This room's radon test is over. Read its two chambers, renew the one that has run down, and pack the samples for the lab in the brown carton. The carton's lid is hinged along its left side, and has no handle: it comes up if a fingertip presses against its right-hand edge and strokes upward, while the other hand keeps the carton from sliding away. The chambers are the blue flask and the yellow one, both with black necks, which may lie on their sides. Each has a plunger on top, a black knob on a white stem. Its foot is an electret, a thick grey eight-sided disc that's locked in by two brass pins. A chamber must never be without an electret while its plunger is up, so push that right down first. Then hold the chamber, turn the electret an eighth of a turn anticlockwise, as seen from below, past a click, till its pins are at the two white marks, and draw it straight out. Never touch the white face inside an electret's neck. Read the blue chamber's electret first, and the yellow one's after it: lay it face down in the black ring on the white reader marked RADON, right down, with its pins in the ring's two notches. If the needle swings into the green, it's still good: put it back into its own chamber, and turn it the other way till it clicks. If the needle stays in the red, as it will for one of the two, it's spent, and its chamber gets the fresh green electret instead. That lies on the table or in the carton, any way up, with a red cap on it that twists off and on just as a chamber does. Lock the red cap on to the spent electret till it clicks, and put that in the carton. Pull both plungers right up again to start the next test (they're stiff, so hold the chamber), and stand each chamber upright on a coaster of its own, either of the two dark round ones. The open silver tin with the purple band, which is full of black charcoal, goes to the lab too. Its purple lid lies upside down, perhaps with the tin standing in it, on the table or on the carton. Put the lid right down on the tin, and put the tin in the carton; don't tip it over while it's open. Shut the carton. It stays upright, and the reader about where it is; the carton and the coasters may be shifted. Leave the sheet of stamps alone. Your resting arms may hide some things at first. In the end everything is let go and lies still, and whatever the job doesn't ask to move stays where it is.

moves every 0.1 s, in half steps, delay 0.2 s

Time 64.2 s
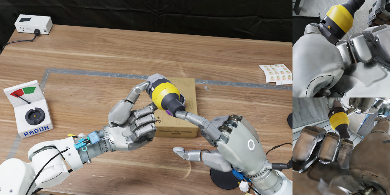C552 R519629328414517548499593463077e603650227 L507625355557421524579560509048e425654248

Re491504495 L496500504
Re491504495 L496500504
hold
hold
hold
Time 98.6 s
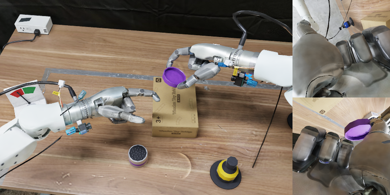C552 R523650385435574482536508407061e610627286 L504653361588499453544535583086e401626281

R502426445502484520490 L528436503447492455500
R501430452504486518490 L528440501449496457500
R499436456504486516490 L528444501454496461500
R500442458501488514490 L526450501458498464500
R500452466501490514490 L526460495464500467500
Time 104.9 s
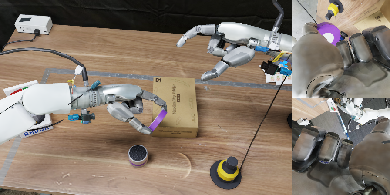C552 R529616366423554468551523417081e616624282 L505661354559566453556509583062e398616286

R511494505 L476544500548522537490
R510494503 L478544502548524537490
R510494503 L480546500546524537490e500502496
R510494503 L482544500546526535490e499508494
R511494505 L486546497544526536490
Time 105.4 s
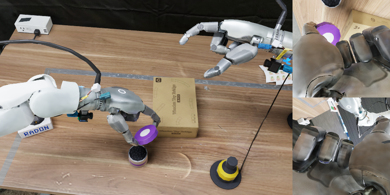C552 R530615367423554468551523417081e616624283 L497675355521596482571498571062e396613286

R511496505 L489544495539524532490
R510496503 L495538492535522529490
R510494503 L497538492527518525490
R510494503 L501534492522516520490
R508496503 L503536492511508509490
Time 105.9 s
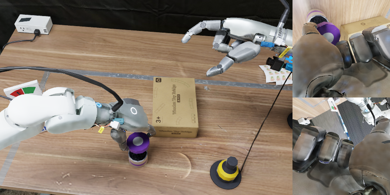C552 R531615367423554467551523417081e616623283 L493686356491598517584499554062e397615285

R508496503 L505542491
R508496501 L502530496
R506498501 L500514496
R504500502
R504500502
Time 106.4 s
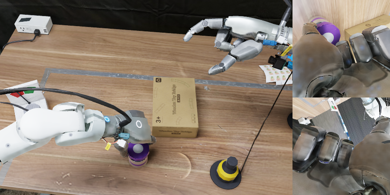C552 R532614368422554468551523417081e616623283 L494693355487597522586500550062e398617285

R504498500
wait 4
L498504498502500500490
L496510496
L497510494
L500508496
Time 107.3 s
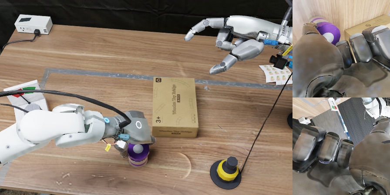C552 R533614368422554468550523417081e616623283 L493694355488597523586499551062e398618284

L500508498
L500510498
L500512500
L502512498
L502512498
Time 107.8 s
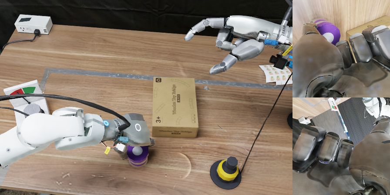C552 R533614368422554468550523417081e616623283 L493696355487597523586499551062e398618284

L502512498
L500512498
L502512498
L500508498
L500506496
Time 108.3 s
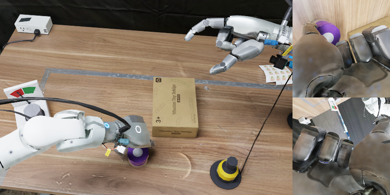C552 R533614368422554468550523417082e616623283 L493698355488597523586499551062e398619284

L500500500
hold
hold
hold
hold
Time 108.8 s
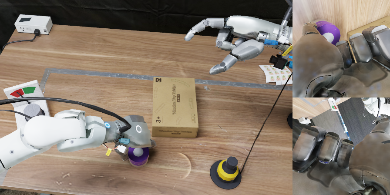C552 R533614368422554468550523417082e616623283 L494698355488597523586499551062e399620284

R500500500500500500460 L500500498500500500527
R500500500500500500460 L500500498500500500527
R500500500500500500484 L500500500500500500521
hold
hold
hold
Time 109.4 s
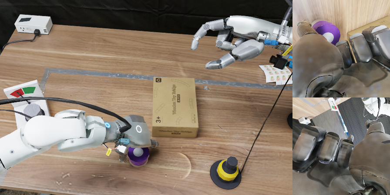C552 R533614368422554468550523417041e617622283 L494698355488597523586499551084e398619284

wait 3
R507530505501506486500 L503466492
R513558511503510474500 L508434483
R519584512504514461500 L509436507488488481500
R519598512503516455500 L505454530472474463500
R521602512503518455500 L492478555466466459500
R521604510503518455500 L492488561465464457500
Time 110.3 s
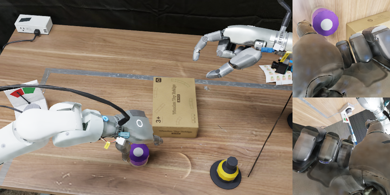C552 R537630371437574477546513412041e620620279 L496688354500600510581494558084e397617284

R523606508503516455500 L496494563467464457500
R523604506505516455500 L496498563467464457500
R522604504506516457500 L498502559467466455500
R520606500506516457500 L498504559467466455500
R520604498506516459500 L497510553467466455500
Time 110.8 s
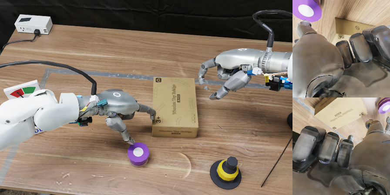C552 R545657375470595490533501406041e624619274 L496684369541590486555488583084e401622285

R516600494506514463500 L499512546469466457500e536552498
R511590493507514467500 L501518534472472463500
R503584490507512471500 L505516526476476464500
R497574488504508481500 L510526515483484476500
R493568487501504490500 L513536507488490485500
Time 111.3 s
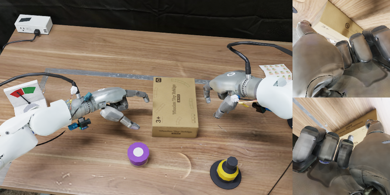C552 R552680377503600501518501402041e622624273 L497686380575563481527497596084e408632286

R495540494 L510522501495494492500
R496516496 L506508499
hold
hold
hold
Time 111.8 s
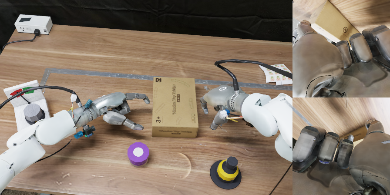C552 R551688375508600501516500401041e620628272 L499690380580557482522500598084e413637286

R494514499 L504518504500500500460
R491530495500502500500 L511534505498502500460
R491540491 L512540503498502498482
R493542493 L510536503
R492528497 L510526503
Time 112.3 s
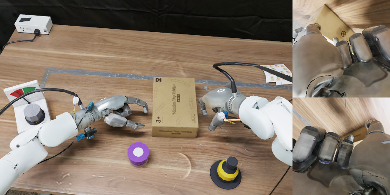C552 R550691375508600502515501401041e619629272 L500695380580557481523500597043e416638287

R486518497 L512514503
R484506500 L514504503
R484504500 L512500501
R480504498 L510498499
R476504496 L512498497
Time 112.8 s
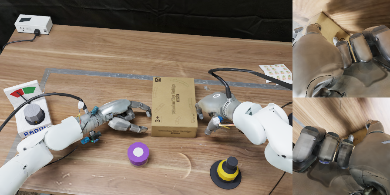C552 R548696375508600502514501401041e617631272 L502700381580557481522500597042e421640290

R477500494 L512498495
R479496492 L512498495
R479488492 L512498495
R479480492 L511498493
R477468494499496514500 L511498493
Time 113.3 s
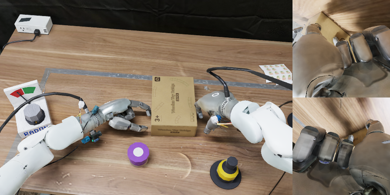C552 R548696376509600501513500401041e616631273 L502700382580557482522500598042e421640290

R473460495497496526500 L511498493
R470454497498496534500 L511498493
R468450497496496541500 L511498493
R461446496495496547500 L513498493
R457444494493496551500 L513496491
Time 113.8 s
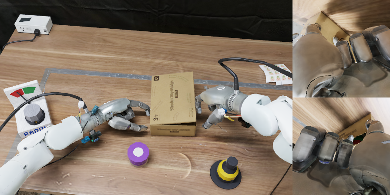C552 R544686376486599498513500401041e619630271 L501700382580557482521500598041e421640290

R447446495492496555500 L515496490
R443452496492498555500 L515496490
R435456497493498533500 L515496490
R440456502497500510500 L508498495
R426446506
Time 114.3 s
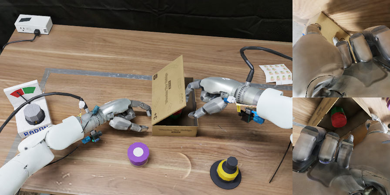C552 R531673375447584491515499401041e618632270 L503699381580557482522500597041e421640290

R416450505 L500500498
R414464503 L494500501
R416472501 L490500501
R428484499 L484502504
R438490500 L480500504
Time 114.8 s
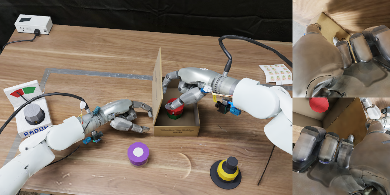C552 R513664377446584492514500401041e610635276 L503699380580556481524500597041e421640290

R454496501 L483500506
R466498501 L483500506
R486500501 L486500505
R496500500 L493498507
L495498507
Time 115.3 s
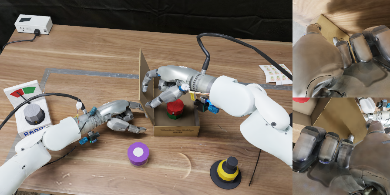C552 R502663377446583491515500401041e605637281 L501700380580557480524500597041e421640290

L494498505
L494498505
L494498505
L494500505
L496500502
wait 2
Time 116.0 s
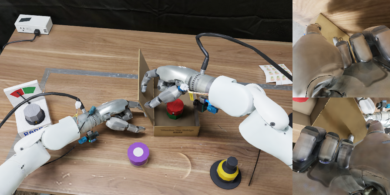C552 R502662377446583491515500401041e605637280 L500700381580557481523500597041e421640290

hold
R530490499500500498539 L492498501
R562480498500500498539 L484496502
R575506522506498479517 L478494500
R569544543512494461500 L478494500
R555562551510492457500 L480494502
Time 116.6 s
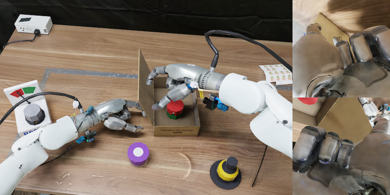C552 R512662379451587493515500401076e608634281 L497699381580557481523500597041e420639290

R550570553508492457500 L482496500
R539568548506494463500 L482494502
R530564541505494467500 L484492502
R525558532505494469500 L486494501
R519552524503494472500 L486494501
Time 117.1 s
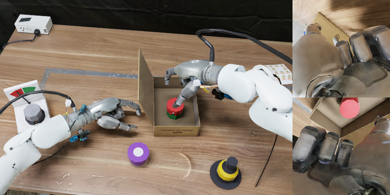C552 R525679392485599499521502402076e607628289 L493697381580557481523500597041e418638290

R507546511500494482500 L488496501
R500542502499496492500 L488496501
R500526500 L494496501
R498510496
R494502497
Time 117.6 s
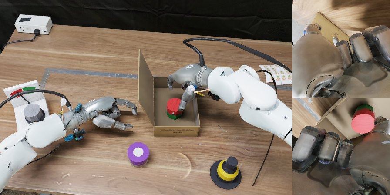C552 R528689395500600500524500403076e603627293 L490696381580557481523500597041e418638290

R494502497
R496502496
R498502496
R498502496
hold
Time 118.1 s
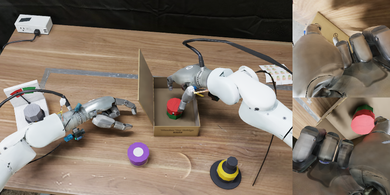C552 R528690395500600500525500403076e602627293 L490696381580557481523500597041e417637290

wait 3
R498506498
R498512498502502500500
R496516498
R495518494
R496516496500502500500
R500516498
R500512498
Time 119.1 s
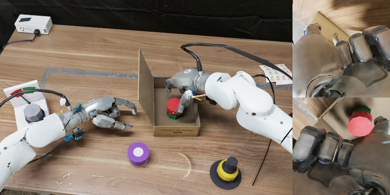C552 R527693394500600501524501403076e602628292 L490696381580557481523500597041e417637290

R502514500
R502516502
R502518502
R500518500
R500516500
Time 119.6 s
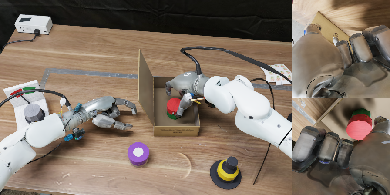C552 R527696394500600501523501403076e601629292 L490696381580557481523500597041e417637290

R500512500
R502508500
hold
hold
hold
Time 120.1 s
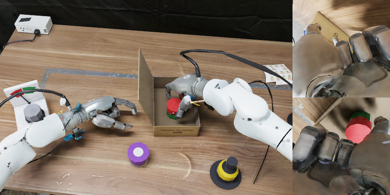C552 R527698394500600501523501403076e600630292 L490696381580557481523500597041e417637290

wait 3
R500500500500502500460
R500500500500502500460
R498498500500500500460
R498498500500500500460
R498498500500500500460
hold
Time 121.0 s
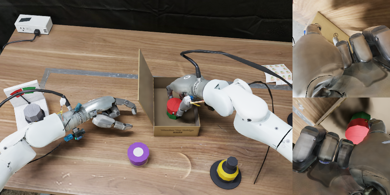C552 R527698394500600501523501403052e600630292 L490696381580557481523500597041e417637290

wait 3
R500462500 L490470503503498494534
R500426500 L481440506507496487534
R501390508503502512490 L471414509508494481515
R501376510502504522490 L469402509510494477500
R501382506503508544490 L475396507511494475500
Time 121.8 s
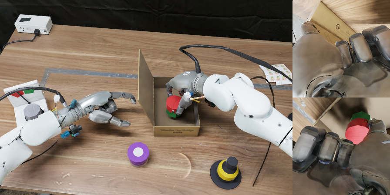C552 R526690393499600499523500403052e602629291 L488687383584552484521495598071e415636288

R496390500502510562490 L481394506511494475500
R501404492499510568490 L494392503511498475500
R499406486499510568490 L506390503511500475500
R499404486499512568490 L522390502509502475500
R498406482499510568490 L530390503509504475500
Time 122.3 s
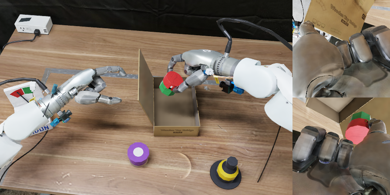C552 R522658391447584501513510401053e610631282 L484656385595529493514480597072e410634285

R498408478499510566490 L536394502509504475500
R498408478499510566490 L540396502509504475500
R498414476498510562490 L542406500507504475500
R500422478498510557490 L542416500506504477500
R498434480499506548490 L544436497504502479500
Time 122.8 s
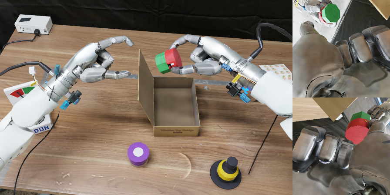C552 R520633386408539507498512401052e609640270 L492629386599508491511470595072e411635286

R498442482500506542490 L546448497504502481500
R501454488500506534490 L546474495503502490500
R501462488499504528490 L546490495
R503480494500502516490 L528500497
R504494498 L510502497
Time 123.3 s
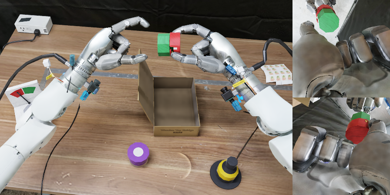C552 R520619383401505511489509401053e603648263 L503619385599497490509465593072e416637288

R504498502
R504498502
R504498502
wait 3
L514504503500500498500
L524504504
L520500500
L514496501
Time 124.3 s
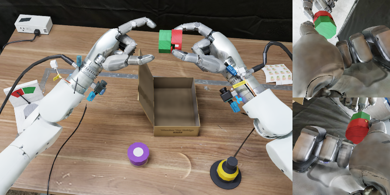C552 R520618382401503511489509401053e602649262 L506619385599496489509466594072e417638289

L516496500
L520496498502502498500
L514496499
L514496499
L514496499
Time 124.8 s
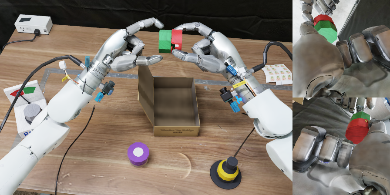C552 R520618382401503511489509401053e602649262 L510619385599495489509465593072e420640289

L516496498
L512496499
L506496499
L502496500
hold
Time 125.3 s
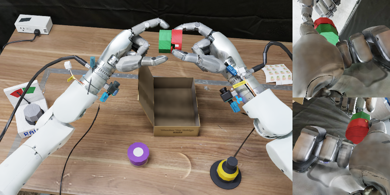C552 R520618382401503511489509401053e602649262 L513619384599495489509465593072e421640290

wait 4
L500500500500500500460
L500500500500500500460
L500500500500500500460
L500500500500500500460
L500500500500500500460
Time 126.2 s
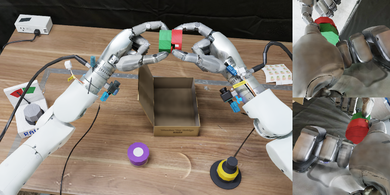C552 R520618382401503511489509401053e602649262 L513619384599495489509465593048e421640290

L500500500500500500460
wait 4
L500500500490500501490
L500500500480500502490
L497502494470502503490
L497502494464502504490
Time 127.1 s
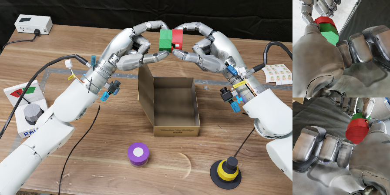C552 R520618382401502512489509401053e602649262 L513619385599495489509472595048e418638288

L497500494462502506490
L497500494462502506490
L497500494464502506490
L497498494464502506490
L497496494464502506490
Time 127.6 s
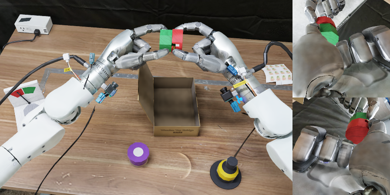C552 R520618382401502512489509401053e602649262 L513619384599494489512506599048e406631283

L498496496464502506490
L498496496466502505490
L498494496467502507490
L498494498473500507490
L498494500480500504490
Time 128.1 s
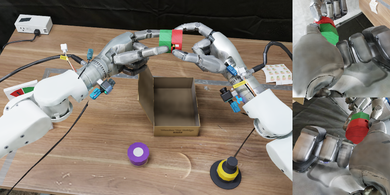C552 R520618382401503511489509401053e602649262 L513619383599494489513539591048e399622282

L498496500490500501490
L498498502500500500490
L494500503506500499490
L488500503508500499490
L484502504
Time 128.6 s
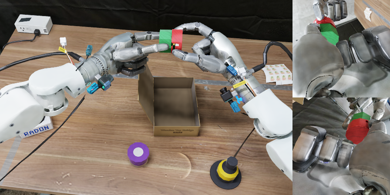C552 R520618382401503511489509401052e602649262 L513618383599495488512545588048e397618283

L482502504
L484502504
L484502506
L484500504
L486498503
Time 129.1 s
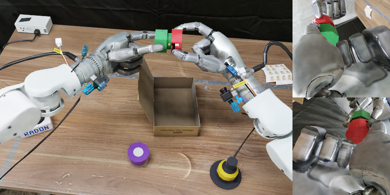C552 R520618382401503511489509401052e602649262 L510619383599496488512543589048e397618282

L492498503
L496498500
L496498500
L496498500
hold
hold
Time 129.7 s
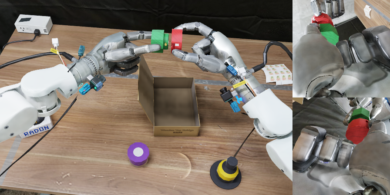C552 R520618382401502511489509401052e602648261 L508619384599496489512543589048e396617281

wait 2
R520528496501500486490 L496500500
R539554492501498472490 L494500501
R561578490502500460490 L492500503
R571590489503500453490 L492500501
R575596486501498452490 L490500501
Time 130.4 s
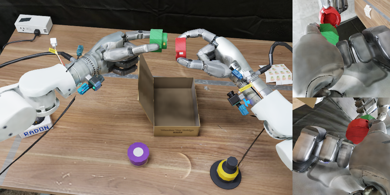C552 R526627381403520510492511401052e608644260 L507619384599495489512543589048e396617281

R575594486501498450490 L492502501
R577592486501498450490 L492502503
R577592484501498452490 L492500501
R577592484499498450490 L492500501
R575592482497498450490 L494500501
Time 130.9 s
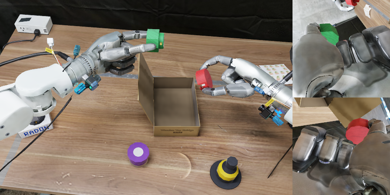C552 R545652377421560509500515401052e621634255 L505619384599495489512543589048e395616280

R574590480499496452490 L494502501
R574590478497494452490 L494500501e501510494
R574592478497494450490 L494500501e503510494
R573588482497496450490 L494500501
R566584481497496452490 L494502501
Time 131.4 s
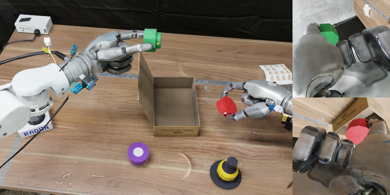C552 R565676372455589506510511401052e627626253 L504618384599495489512543589048e395616279

R558580482497492454490 L494502501
R545572483498492458490 L494502501
R537566488498494462490 L496502500
R517558492500496476490 L496500500
R502554498499496488490 L496500500
